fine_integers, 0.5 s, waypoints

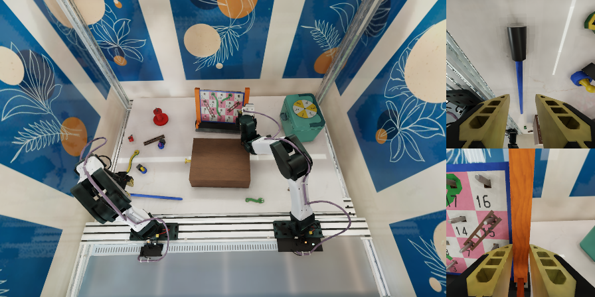R 545 -111 130, 97 -4 -22, -5 -100 -2, 22. L 171 426 64, -3 -25 -97, 99 -11 0, 37. Camera -146 7 973, 50 0 -87, -2 -100 -1
54463,-11102,12951,24400,-772,19526,2154,17095,42609,6398,22055,19708,-2855,3695

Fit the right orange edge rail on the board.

54083,-11231,11585,24302,-907,19336,0,17099,42624,6389,22059,19710,-2857,3798
